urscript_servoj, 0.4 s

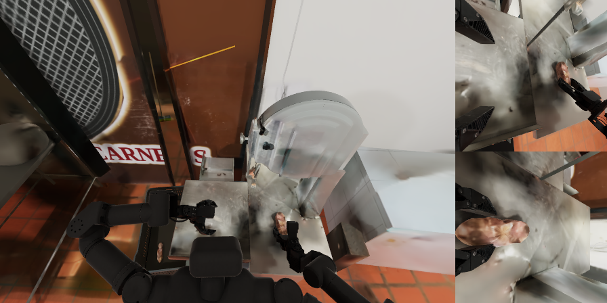R joints 91 -62 -60 -153 -84 16 -37, 335 -326 540, 74 4 -67, 5 -100 0, 53. L joints 83 120 104 -146 80 60 -11, 321 19 662, 21 -60 -77, -97 0 -26, 107. Camera -72 -46 1602, 67 3 -74, 4 -100 0
servoj([1.5889, -1.0884, -1.0415, -2.6678, -1.4738, 0.2745, -0.6376]) # right
rq_move(129) # right
servoj([1.4446, 2.0948, 1.8091, -2.5545, 1.3922, 1.0517, -0.1858]) # left
rq_move(2) # left

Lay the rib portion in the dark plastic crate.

servoj([1.5902, -1.0918, -1.0396, -2.6673, -1.4681, 0.2737, -0.6437]) # right
rq_move(249) # right
rq_move(0) # left
